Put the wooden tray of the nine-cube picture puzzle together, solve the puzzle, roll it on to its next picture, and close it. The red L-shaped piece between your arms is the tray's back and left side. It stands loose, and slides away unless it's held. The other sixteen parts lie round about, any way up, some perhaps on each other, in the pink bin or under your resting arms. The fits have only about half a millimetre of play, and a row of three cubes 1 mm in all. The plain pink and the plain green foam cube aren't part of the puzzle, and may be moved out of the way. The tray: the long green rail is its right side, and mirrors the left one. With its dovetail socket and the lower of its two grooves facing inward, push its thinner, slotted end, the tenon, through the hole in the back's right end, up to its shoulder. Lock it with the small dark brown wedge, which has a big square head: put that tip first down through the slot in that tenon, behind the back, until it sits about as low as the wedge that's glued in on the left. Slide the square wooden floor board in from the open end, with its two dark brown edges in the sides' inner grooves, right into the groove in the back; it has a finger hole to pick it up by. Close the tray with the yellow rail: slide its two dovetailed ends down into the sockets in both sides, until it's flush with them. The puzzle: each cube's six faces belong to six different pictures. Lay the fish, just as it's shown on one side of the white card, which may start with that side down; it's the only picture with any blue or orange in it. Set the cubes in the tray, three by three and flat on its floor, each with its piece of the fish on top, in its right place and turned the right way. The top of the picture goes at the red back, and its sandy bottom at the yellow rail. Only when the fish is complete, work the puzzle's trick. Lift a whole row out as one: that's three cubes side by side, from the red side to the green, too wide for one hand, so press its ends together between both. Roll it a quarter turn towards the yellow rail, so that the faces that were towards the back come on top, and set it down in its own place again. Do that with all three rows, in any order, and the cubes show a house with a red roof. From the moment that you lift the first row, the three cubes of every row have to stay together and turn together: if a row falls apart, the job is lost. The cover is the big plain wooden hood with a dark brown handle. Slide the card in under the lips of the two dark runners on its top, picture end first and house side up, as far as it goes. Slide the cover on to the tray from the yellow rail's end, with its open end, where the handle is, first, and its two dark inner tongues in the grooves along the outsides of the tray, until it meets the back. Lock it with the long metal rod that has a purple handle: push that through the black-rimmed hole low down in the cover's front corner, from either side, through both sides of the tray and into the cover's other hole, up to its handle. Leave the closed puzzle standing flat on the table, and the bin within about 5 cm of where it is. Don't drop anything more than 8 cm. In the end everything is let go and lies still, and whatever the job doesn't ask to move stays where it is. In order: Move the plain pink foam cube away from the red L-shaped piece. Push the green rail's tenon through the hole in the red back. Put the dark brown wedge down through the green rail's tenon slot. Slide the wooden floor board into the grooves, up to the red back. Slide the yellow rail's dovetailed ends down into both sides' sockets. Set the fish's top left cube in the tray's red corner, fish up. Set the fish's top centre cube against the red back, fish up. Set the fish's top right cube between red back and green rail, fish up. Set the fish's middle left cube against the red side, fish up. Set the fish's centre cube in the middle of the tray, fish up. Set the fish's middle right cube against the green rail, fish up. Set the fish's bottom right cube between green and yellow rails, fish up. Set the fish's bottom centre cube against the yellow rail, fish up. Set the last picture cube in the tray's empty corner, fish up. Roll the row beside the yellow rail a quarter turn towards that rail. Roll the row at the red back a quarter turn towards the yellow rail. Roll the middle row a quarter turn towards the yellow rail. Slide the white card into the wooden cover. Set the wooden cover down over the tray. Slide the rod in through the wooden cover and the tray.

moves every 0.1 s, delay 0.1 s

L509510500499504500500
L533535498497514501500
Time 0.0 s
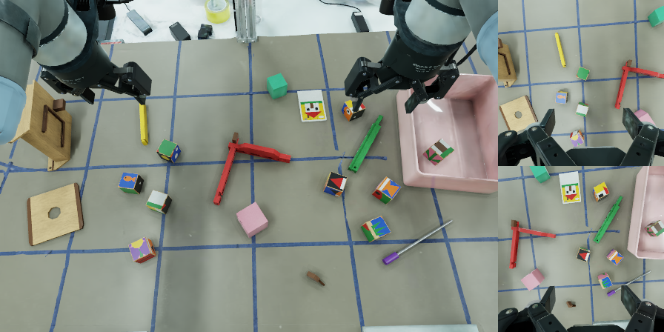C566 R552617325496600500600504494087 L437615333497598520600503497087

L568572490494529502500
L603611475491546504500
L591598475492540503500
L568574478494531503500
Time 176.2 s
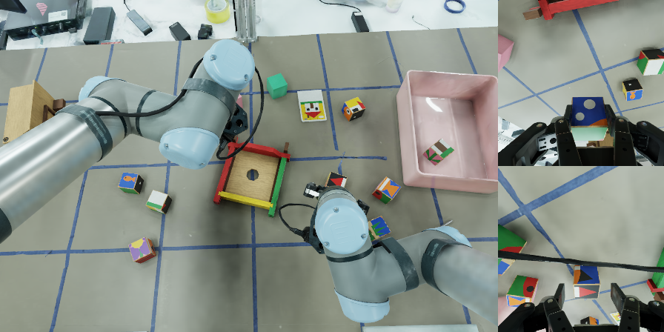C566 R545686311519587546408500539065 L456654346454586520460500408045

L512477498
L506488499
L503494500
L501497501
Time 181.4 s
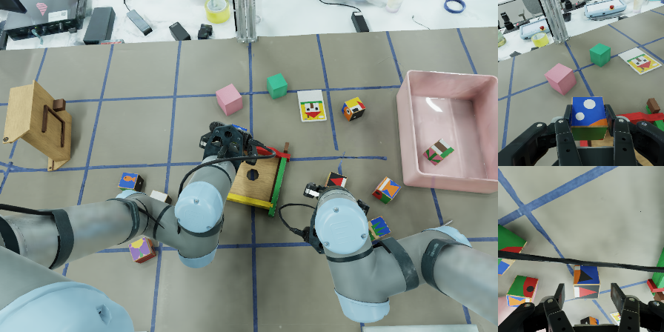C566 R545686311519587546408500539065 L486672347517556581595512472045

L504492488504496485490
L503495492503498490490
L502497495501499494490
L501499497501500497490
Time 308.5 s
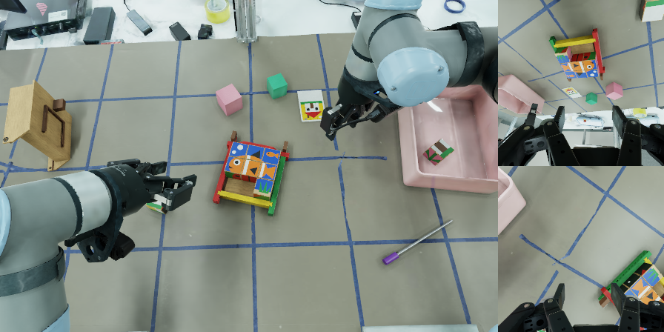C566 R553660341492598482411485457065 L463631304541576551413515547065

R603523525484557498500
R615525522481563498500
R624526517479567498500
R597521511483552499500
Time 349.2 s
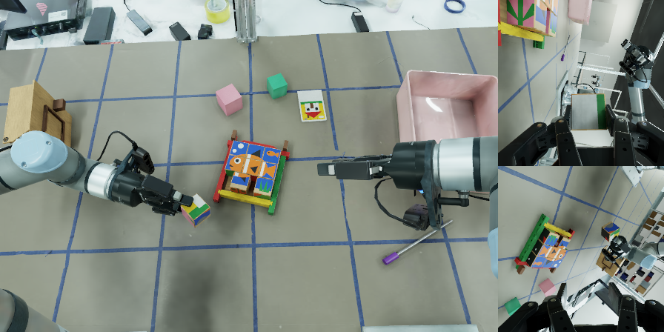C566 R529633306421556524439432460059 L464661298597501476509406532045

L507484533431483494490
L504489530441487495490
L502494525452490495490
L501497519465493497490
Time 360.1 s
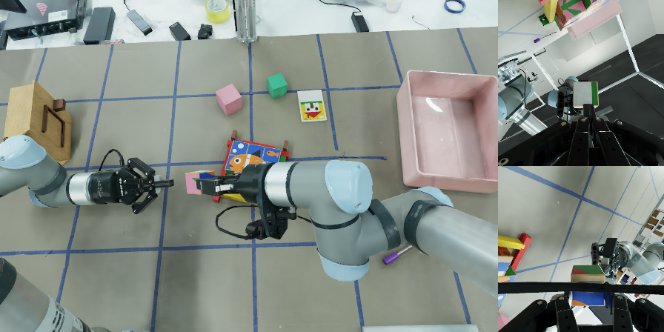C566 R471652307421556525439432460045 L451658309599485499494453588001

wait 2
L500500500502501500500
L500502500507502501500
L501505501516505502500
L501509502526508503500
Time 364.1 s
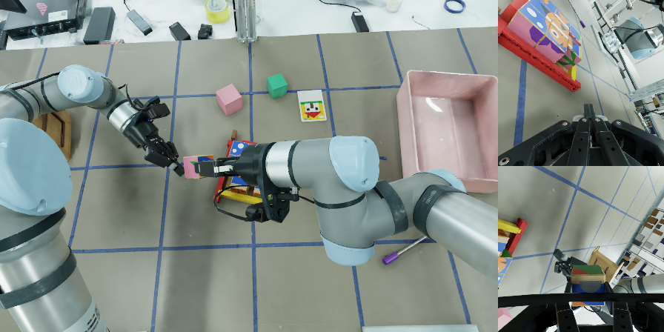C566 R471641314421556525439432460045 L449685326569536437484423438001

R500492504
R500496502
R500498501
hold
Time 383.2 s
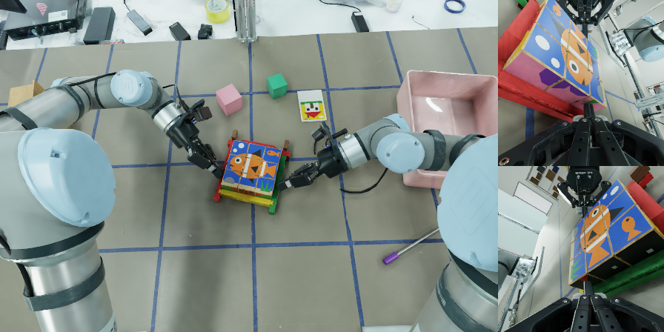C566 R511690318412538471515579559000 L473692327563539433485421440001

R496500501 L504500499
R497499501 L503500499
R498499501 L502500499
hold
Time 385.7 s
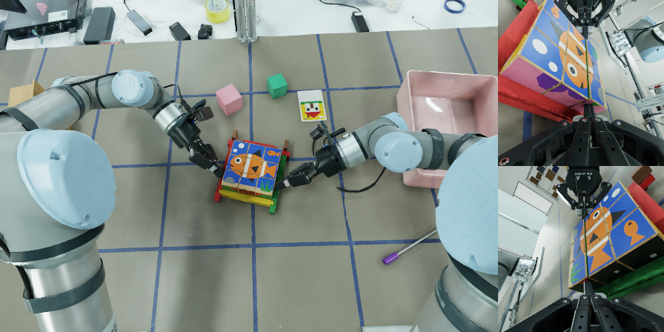C566 R510688318412538471515579559000 L474690326563539433485421440001

R497478495 L500479495
R497477494 L500477493
R497476493 L500477493
R497482494 L500482494
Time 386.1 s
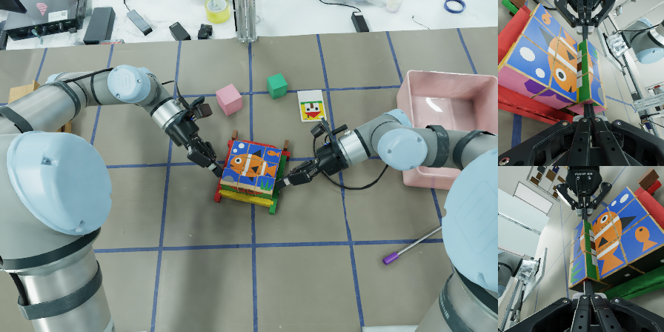C566 R509683317412538471515579559000 L474685325563539433485421440001

R497487496 L500487496
R498492497 L501492497
R498495498 L501495498
R498497499 L501497499
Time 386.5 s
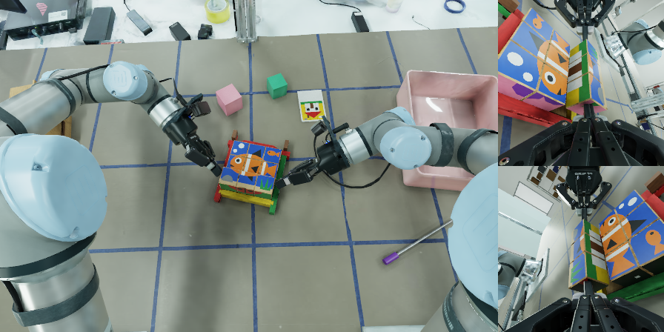C566 R509681317412538471515579559000 L474683324563539433485421440001

R498498499 L501498499
R498498500
R498498500
R498498500504500499500 L501499499503500499500
R498497499506500498500 L501498499505500498500
R498497499512500497500 L501498498511500497500
R498496498517500496500 L501497498516500496500
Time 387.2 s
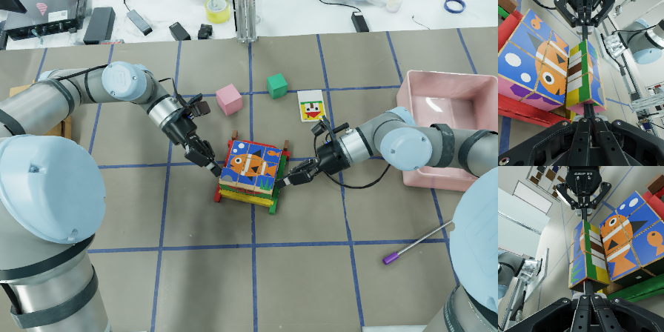C566 R509681316413541473516576563000 L473683324563541435484424437001

R498496498520500495500 L501496498520500495500
R498496498523500495500 L501496498522500494500
R498496497524500495500 L501496498523500494500
R498496497524500495500 L501496498524500494500
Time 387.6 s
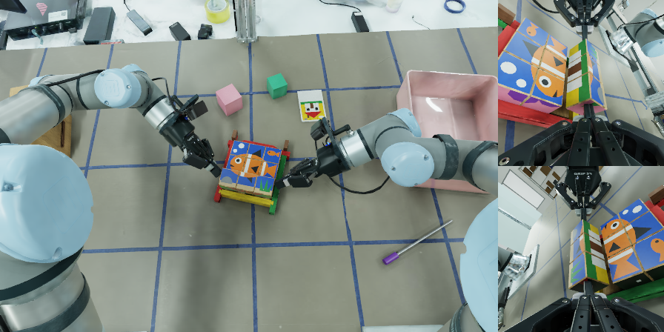C566 R509681316415548479519565574000 L473682324565548441482435426001

R498496497524500494500 L501496498524500494500
R498496497524500494500 L501496497524500494500
R498496498519500496500 L501497498518500495500
R498496498513500497500 L501498498512500496500
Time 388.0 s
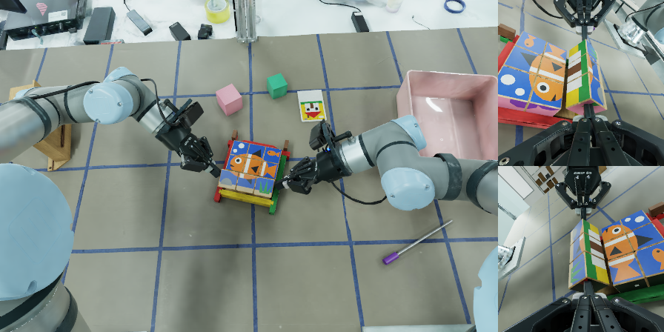C566 R509680315417555490522548585000 L473681323567556452479452415001

R498497499508500499500 L501498499507500498500
R498498499504500499500 L501499499503500498500
R498498499 L502499499
R499498499 L502499500
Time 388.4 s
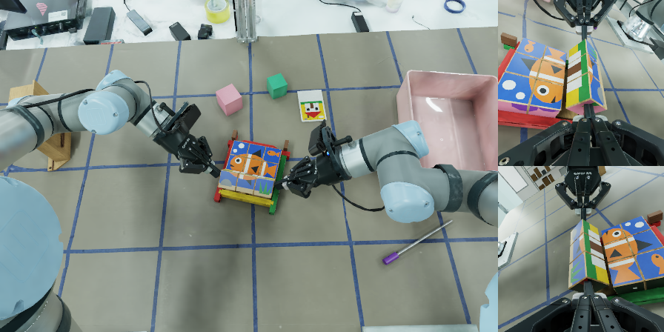C566 R509680315418557493523543588000 L473681323568557455478457412001

R499498499 L502499500
R499498499 L502499500
R498498500
R498499500
R498498499504500500500 L501499499503500499500
R498498499507500499500 L501498499507500498500
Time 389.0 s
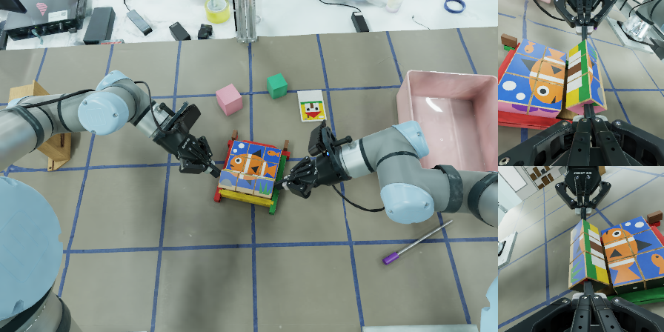C566 R509680315418557494523542588000 L473681323569558455478458412001

R498498498514500497500 L501498498513500497500
R498497497519500496500 L501497497519500495500
R498497497522500495500 L501497497522500494500
R498496497524499495500 L501497497524500494500
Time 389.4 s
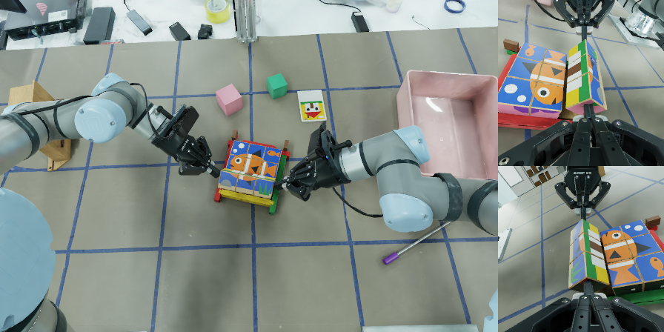C566 R509680315420560501524531592000 L473681323570560462477469408001

R498496497521499495500 L501497497520500494500
R498496497521499495500 L501497497521500494500
R498496497521500495500 L501497497521500494500
R498497498519500496500 L501498498518500495500
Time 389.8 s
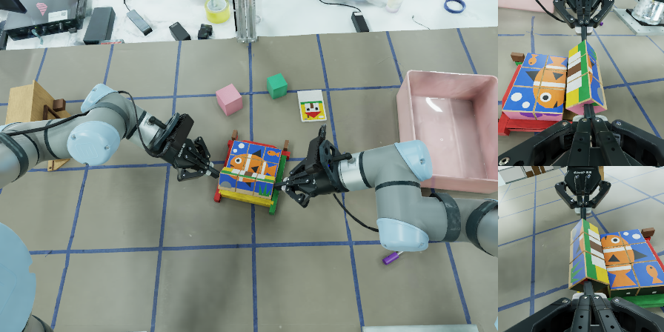C566 R509679314423563511524513596000 L473680322573563473476487404001

R498497497520500496500 L501498498519500495500
R498497497521500495500 L501498497520500495500
R498497497518500496500 L501498497517500495500
R498498498513500497500 L501498498513500496500
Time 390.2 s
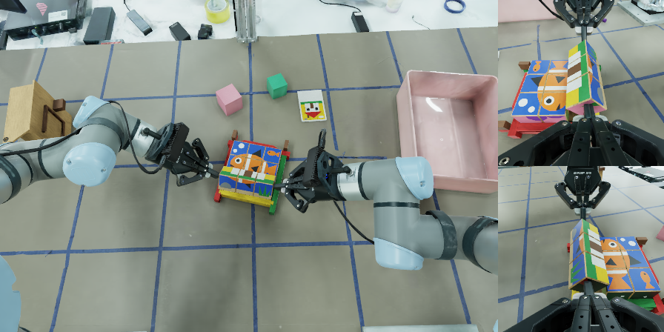C566 R509679314426563523525494597000 L473680322576563485476506403001

R498498498508500498500 L501499498508500498500
R498499498504500499500 L501499499504500499500
R498499499
R498499499
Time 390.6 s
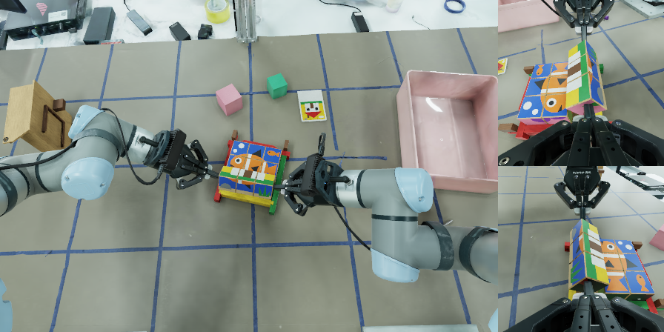C566 R508678314427563526525489596000 L473680322576563488476511404001

R498499499
R498499499 L502499499
R498499499 L502499499
R499499498504499500500 L501499498503500498500
R499499498507499499500 L501499498507500497500
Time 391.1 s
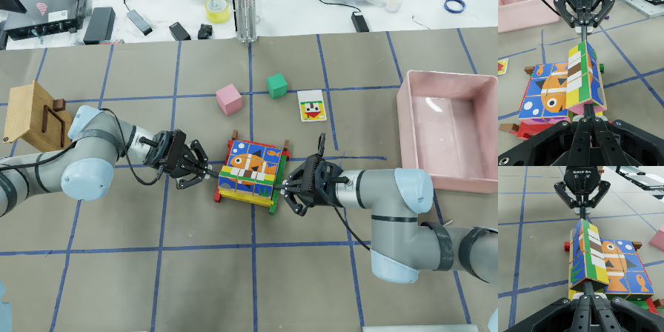C566 R508678314427563527525489596000 L473680322576563488476511404001

R498499497514499497500 L501499498513500496500
R498498497519499496500 L501499497518500495500
R498499497517499496500 L501499498516500496500
R498498497519500495500 L501499497519500495500
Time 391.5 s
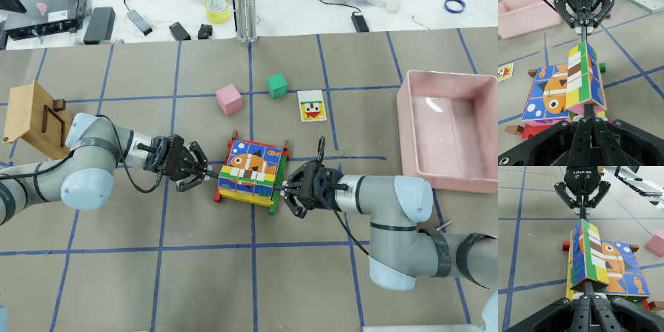C566 R508678313429561534524475594000 L473680322579562497477524406001

R498498497521500495500 L501499497521500494500
R498498497524500494500 L501499497524501494500
R498498497526500494500 L501498497526501493500
R498498496527499494500 L501498497527501493500
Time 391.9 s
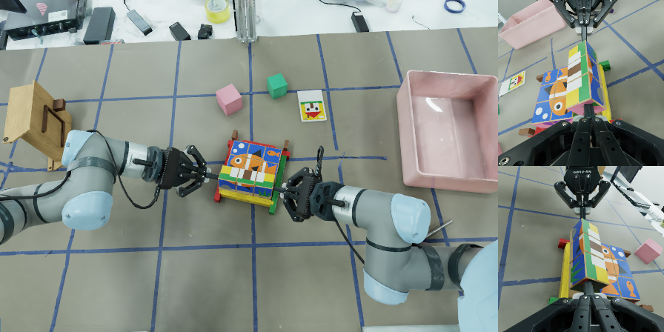C566 R508678313432557546523457587000 L473680321582557508478543412001

R498498496528499494500 L501498496527500493500
R498498496521499495500 L501499496521500494500
R498498497515500497500 L501500497514500496500
R498498497509500498500 L501500497508500498500
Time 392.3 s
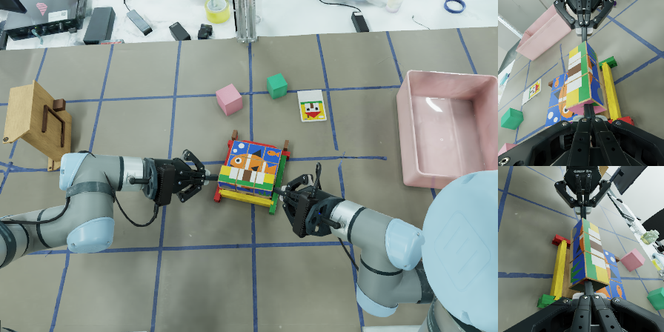C566 R508678313434551555520441579000 L473679321584551518480559421001

R498498498504500499500 L501500498504500499500
R498499498
R498499498
R498499498
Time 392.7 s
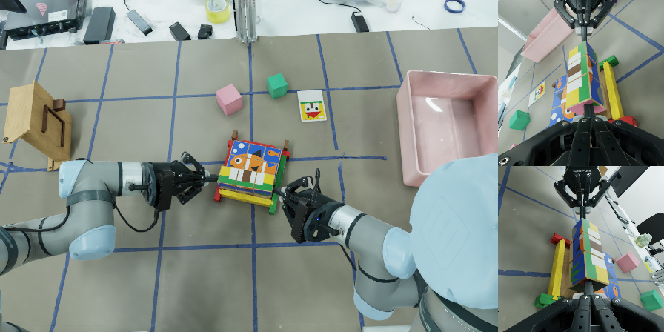C566 R508678313435550557520439576000 L473679321584550520481562424001

R498499499
R498499499
L501502501499502499500
R499499500500501499500 L502503502498503498500
R499502500499502499500 L502506504498503498500
R498504500 L502508505498503498500
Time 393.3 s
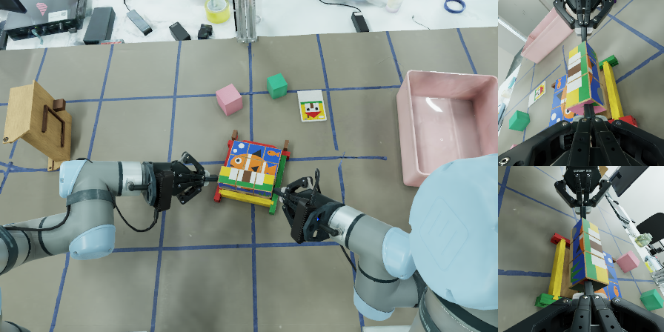C566 R508678312435550557520439577000 L473680321585550518480561423001

R498505501499502499500 L502508504499503498500
R499507501 L502509503
R499508500 L502509502
R499508500 L502509501
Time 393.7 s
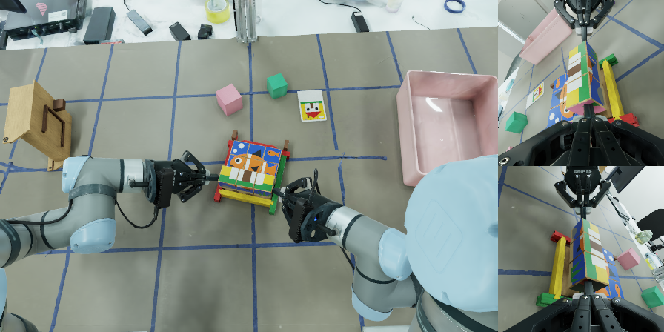C566 R508680313437551558521439577000 L473682322586549516479561423001

R499508500 L502509501
R499507500 L501508500
R499506501501500501500 L501507501500500501500
R499505501 L501505501
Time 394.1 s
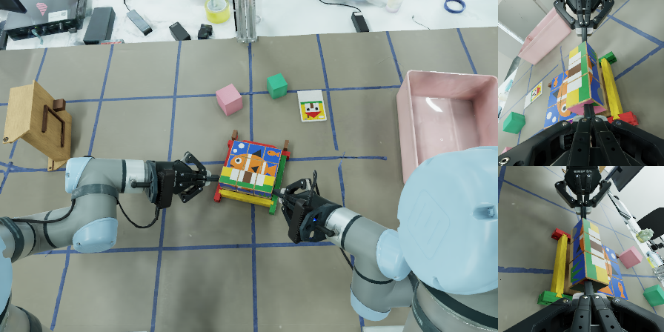C566 R508682313437551558521439577000 L473684322586549516479561424001

R499505501 L502505502
R499504502501500502500 L502504502
R499504502 L502504502500501502500
R499503502 L502503501
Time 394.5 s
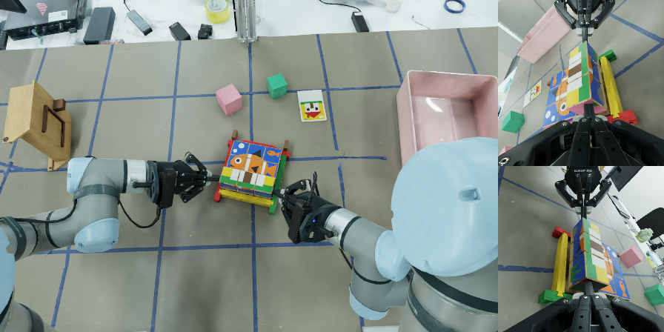C566 R508683313437551559522439576000 L473685323585550516479561424001

R499502501 L502503501
R499502501500499502500 L502503501
R499502501 L502503501
R499502501 L502503501500500501500
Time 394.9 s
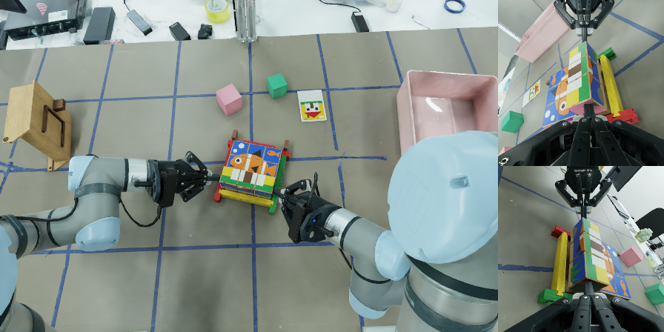C566 R508684314436550559523439576000 L473685323585551516478561424001

R499502501501499502500 L502503501
R499502501 L502503501
R499502501 L502503501
R499502502 L502503501500500501500
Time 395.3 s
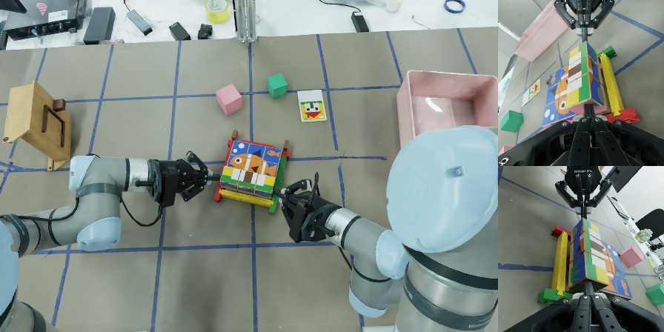C566 R508685314435549558523439576000 L473686324584551516477561424001

R499503502501500502500 L502503501
R499502501 L501503501
L501502500
hold
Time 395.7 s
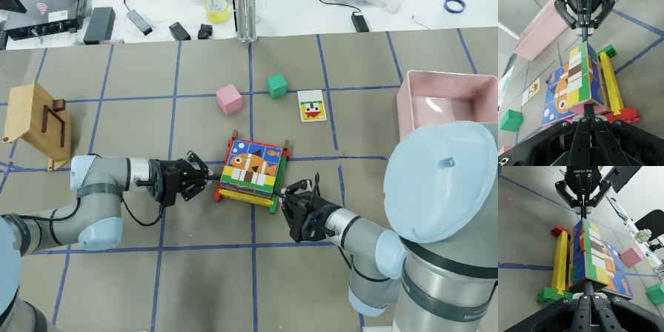C566 R509686315435548559524439576000 L473686324584552516477561424001

hold
hold
hold
hold
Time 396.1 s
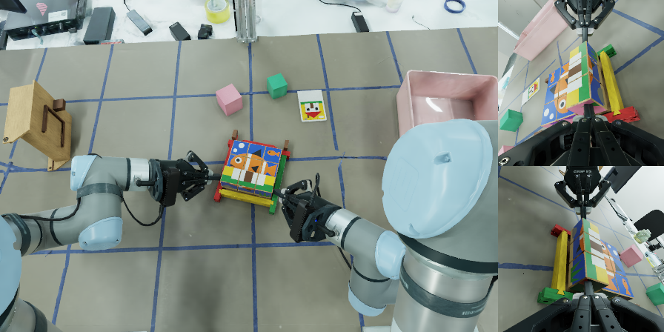C566 R509686315435548559524439576000 L473686324584552516477561424001

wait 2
R499501501 L502502500
R499502501 L502504501
R499502501 L502504501
R499503501 L502505500
R499503500 L502505500
R499503500 L502505499
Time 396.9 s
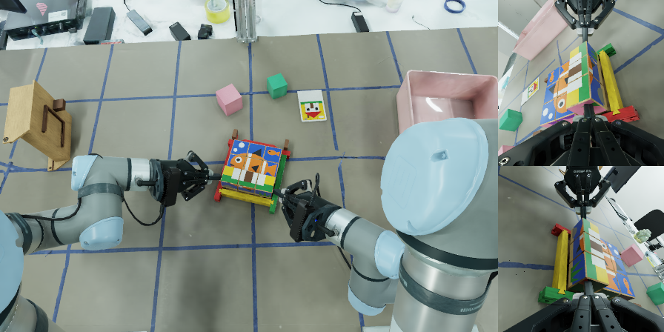C566 R509687315435548559524439576000 L473687324584552516477561424001

R499503500 L502505499
R499503499 L502505499
R499502499 L502504499
R500501499 L503504499
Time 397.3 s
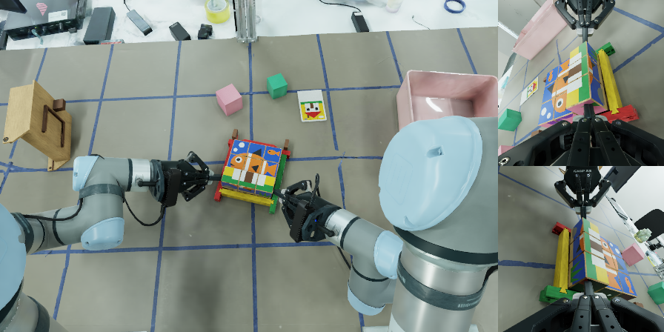C566 R509688315435548559524439576000 L474688324584552516477561424001

L504503499
R501500499 L504502498
L504502498
R500499499501499499500 L503503498
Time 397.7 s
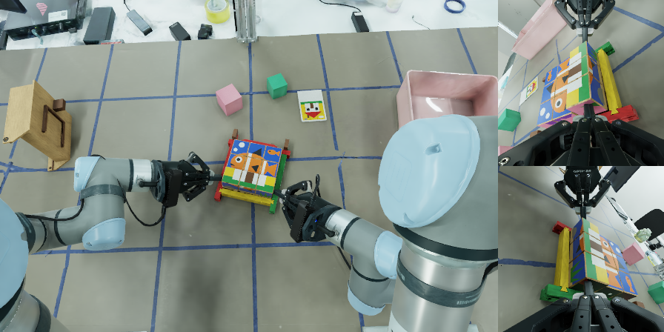C566 R509688315435548559524439576000 L474688324584552517477561424001

R499499499500499498500 L502504498500501498500
L502505498
R499499499 L502504499
R498498499500499498500 L501504499499500497500
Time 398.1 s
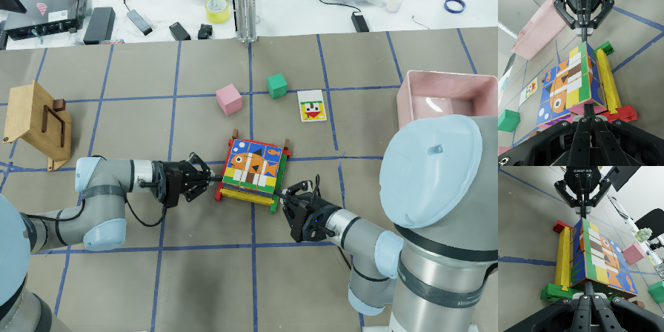C566 R509689315436549559523439576000 L474689324584551516477561424001

R498498499500499498500 L501504499499500497500
R498498499500499497500 L501504499499500497500
R498498499 L501503499
R498498499 L501502499
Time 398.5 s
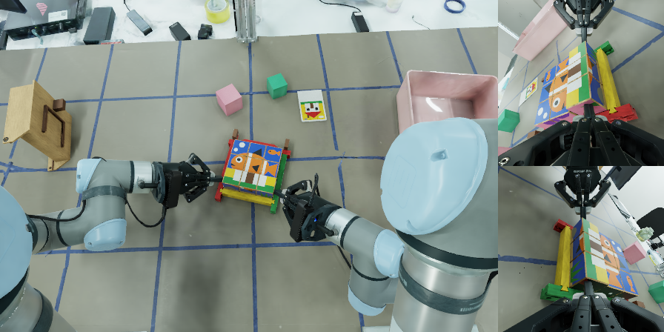C566 R509689315436550559522439576000 L474690324585550516479561424001

R498498499 L501502499
R498498499
R498499499
R498499499
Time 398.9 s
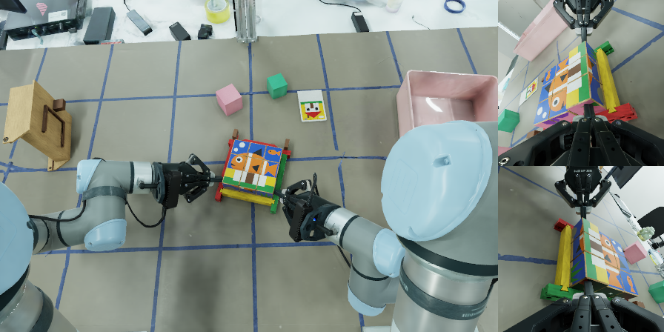C566 R509689315437551558521439576000 L474690324585549516479561424001

R498498499
R498498499
R498498499
R498500499 L501501499
R498501499 L501503499
R498503499 L501504499
R498504499 L502506499
R500504499 L500505500
R501502499 L499504500
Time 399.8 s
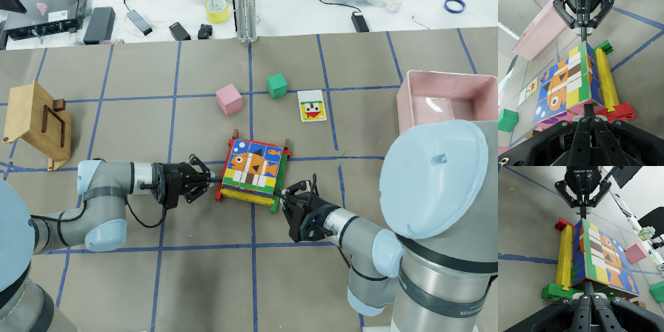C566 R509690315437551558521439576000 L474691324585549516479561424001

R503501498 L497502501
R503500498 L496501501
R504500498 L496501501
R505500499 L495501502
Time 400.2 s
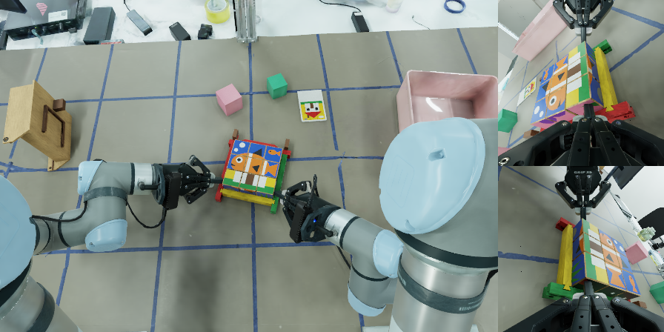C566 R510690315436551558521439576000 L474692324586549516479561424001

R505500499 L495500503
R505500499 L495500503
R505500499 L494500503
R505500498 L494500503
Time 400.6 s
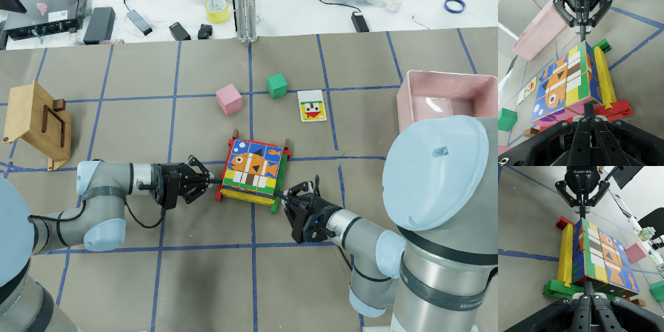C566 R511690314436551558521439576000 L473692324586549515479561424001

R505500498 L494500503
R504500498 L494500503
R504500499 L495500503
R504500499 L495500503
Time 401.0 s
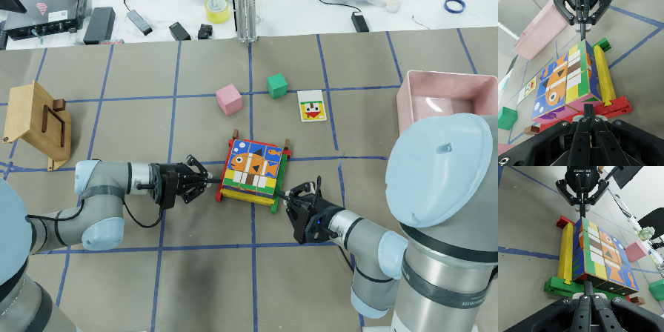C566 R512690314436551558521439576000 L472692324586549516479561424001

R505500499 L495500503
R504500499 L496500503
R503500499 L496500502
L497500502
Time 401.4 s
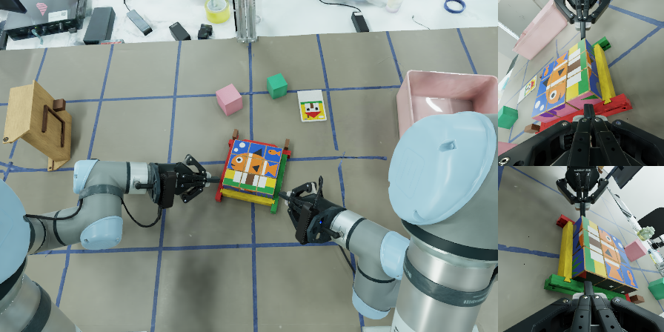C566 R513690314436551558521439576000 L471692325586549516479561424001

L498500502
L498500502
L498500502
L498500502
L498500501
L498500501
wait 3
R500500503496500501500 L500500503496500501500
R501501505493500502500 L501500505492500502500
